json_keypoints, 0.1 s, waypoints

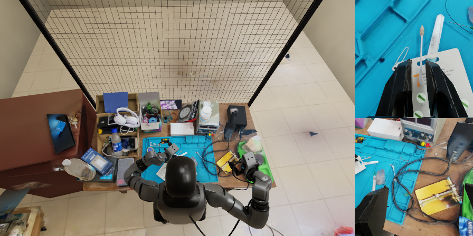R 163 -276 235, 72 34 -61, 38 -92 -6, 80. L 251 36 32, 42 -49 -76, -75 -66 1, 13. Camera -120 36 1118, 50 -1 -86, 1 -100 2
{"right": {"points": [76.2, -316.2, 308.3, 143.3, -229.8, 238.2, 181.7, -321.7, 232.7]}, "left": {"points": [201.4, 95.0, 124.0, 238.6, 24.8, 32.5, 263.8, 46.7, 32.0]}}

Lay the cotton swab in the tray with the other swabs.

{"left": {"points": [201.7, 92.8, 127.4, 239.7, 21.5, 37.3, 264.1, 42.0, 37.0]}}
